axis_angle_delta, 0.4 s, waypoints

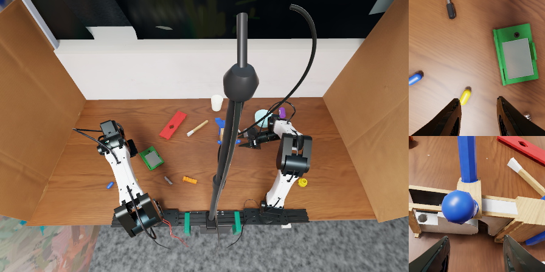R 344 -163 127, 10 86 -51, 97 3 24, 40. L 240 371 215, 37 19 -91, 46 -89 0, 27. Camera -184 42 995, 55 -2 -84, -2 -100 1

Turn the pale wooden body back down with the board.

right position: -0.7 0.6 0.6; rotation: 0.81 -0.52 0.28 1.8; gripper: 4.0
left position: 0.0 0.0 0.0; rotation: 0.13 0.27 0.95 0.1; gripper: 2.7
